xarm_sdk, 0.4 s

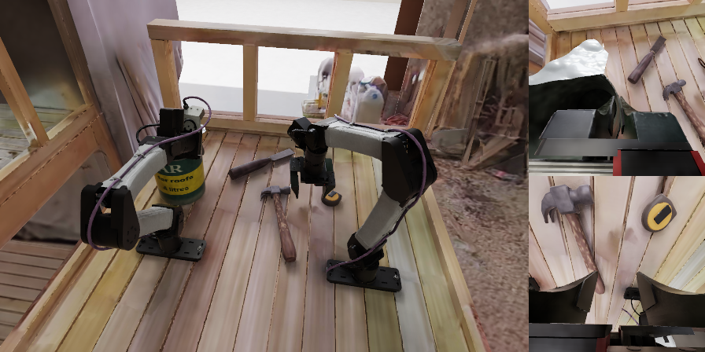R 193 -113 108, 32 4 -95, 15 -99 0, 77. L 262 255 182, 89 -14 -44, -16 -99 0, 10. Camera -584 -94 781, 77 12 -62, 16 -99 0
right.set_servo_cartesian([193.1, -113.0, 107.8, 179.8, -18.6, 8.6])
right.set_gripper_position(752)
left.set_servo_cartesian([262.2, 254.8, 181.9, -179.4, -64.0, -9.8])
left.set_gripper_position(98)

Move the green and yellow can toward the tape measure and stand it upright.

right.set_servo_cartesian([185.7, -185.1, 125.1, 180.0, -19.4, 7.8])
right.set_gripper_position(850)
left.set_servo_cartesian([263.5, 255.3, 177.9, -179.4, -63.2, -9.3])
left.set_gripper_position(0)
